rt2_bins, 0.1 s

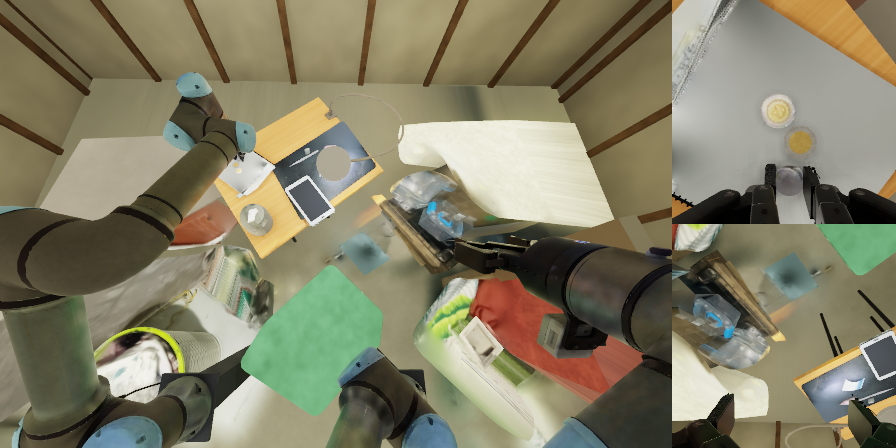R 373 -364 423, 47 1 -88, -1 100 0, 88. L 819 257 24, -1 0 -100, 10 100 0, 23. Camera 283 -106 789, 32 -2 -95, -1 -100 2

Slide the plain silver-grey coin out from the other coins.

0 128 128 128 128 128 128 0 127 128 127 128 128 127 255
